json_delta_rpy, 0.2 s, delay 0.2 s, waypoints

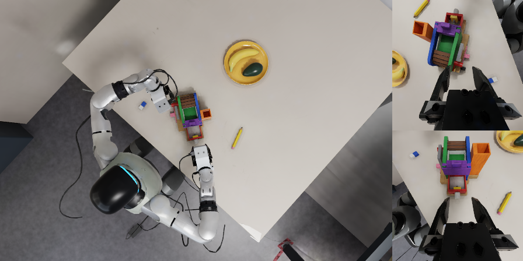R 260 -90 103, 41 62 -67, 84 -54 0, 48. L 297 129 134, -3 -52 -85, -91 37 -19, 46. Camera 266 -65 1327, 3 3 -100, 71 -70 0

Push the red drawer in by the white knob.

{"right": {"position": {"x": -5.7, "y": 5.6, "z": -28.0}, "rotation": {"roll": -2.5, "pitch": 1.9, "yaw": 0.7}, "grip": 0.57}, "left": {"position": {"x": -28.4, "y": 28.1, "z": -10.0}, "rotation": {"roll": 8.6, "pitch": -2.8, "yaw": -14.6}, "grip": 0.55}}
